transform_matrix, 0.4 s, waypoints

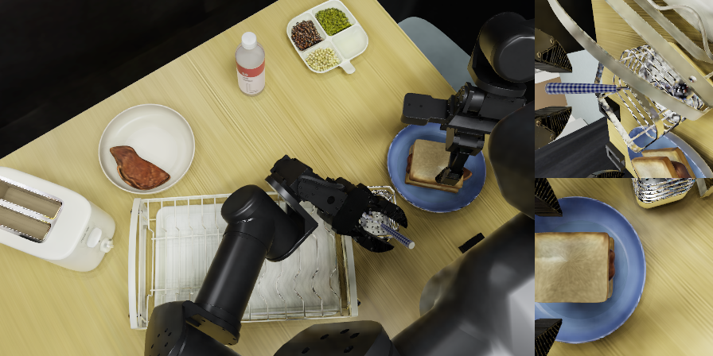R 198 -241 84, -2 0 -100, 71 -71 -1, 105. L 128 -34 151, -63 -50 -59, 37 -87 34, 39. Camera 107 256 1056, 25 -17 -95, -56 -83 0
right matrix: 0.707 0.707 -0.021 0.198 0.707 -0.707 0.000 -0.241 -0.015 -0.015 -1.000 0.084; gripper: 0.105
left matrix: 0.681 0.366 -0.634 0.128 0.000 -0.866 -0.500 -0.034 -0.732 0.340 -0.590 0.151; gripper: 0.039

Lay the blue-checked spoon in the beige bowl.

right matrix: 0.705 0.709 -0.008 0.228 0.709 -0.705 0.000 -0.258 -0.006 -0.005 -1.000 0.155
left matrix: 0.678 0.363 -0.639 0.111 -0.003 -0.868 -0.496 -0.047 -0.735 0.338 -0.588 0.138; gripper: 0.035
